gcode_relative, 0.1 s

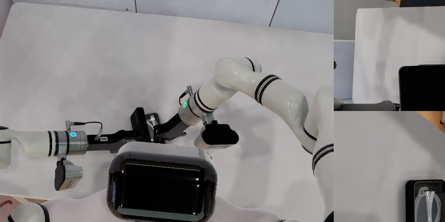R 306 30 28, -15 50 -85, -26 81 53, 4. L 290 77 53, 25 -88 -41, -11 39 -91, 60. Camera -64 -15 1017, 42 3 -91, 7 -100 0

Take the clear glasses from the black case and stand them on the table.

T1 G91 G1 X-0.9 Y0.5 Z4.9 A0.0 B0.0 C0.0 S0.0
T2 G91 G1 X0.0 Y0.0 Z0.0 A0.0 B0.0 C0.0 S53.4
